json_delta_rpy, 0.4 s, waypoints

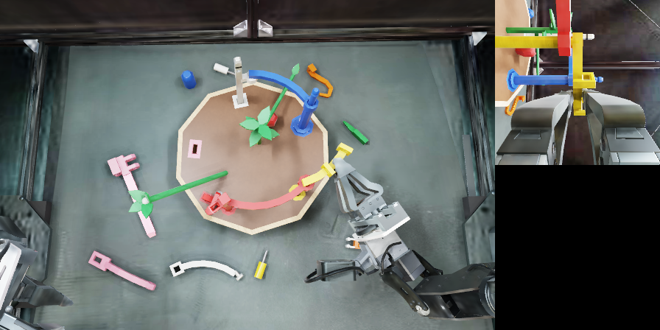R 121 -123 164, 83 55 2, -2 -1 100, 8. L -76 248 212, -20 -46 -87, 93 -37 -1, 24. Camera 2 5 718, 22 1 -98, -1 -100 -1

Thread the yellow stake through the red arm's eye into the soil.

{"right": {"position": {"x": 0.6, "y": 0.3, "z": -1.0}, "rotation": {"roll": -0.1, "pitch": 0.3, "yaw": 0.1}, "grip": 0.47}, "left": {"position": {"x": 0.0, "y": -0.1, "z": 0.0}}}
